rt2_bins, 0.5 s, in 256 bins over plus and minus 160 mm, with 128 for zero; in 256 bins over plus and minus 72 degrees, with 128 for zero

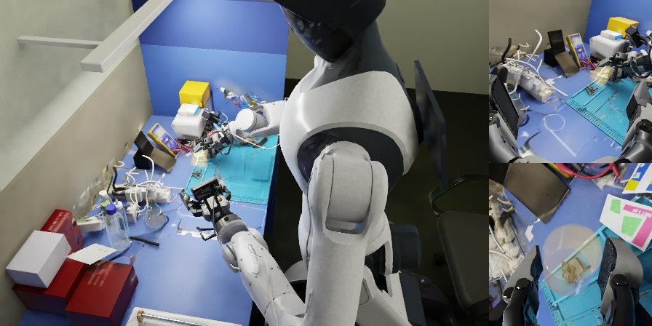R 445 -316 63, 80 3 -60, -47 -59 -66, 58. L 352 1 211, 66 -74 12, -75 -65 14, 104. Camera 98 730 959, 13 -74 -66, -99 -17 0

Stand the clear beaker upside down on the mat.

0 129 134 133 105 119 141 218 128 128 128 128 128 128 33
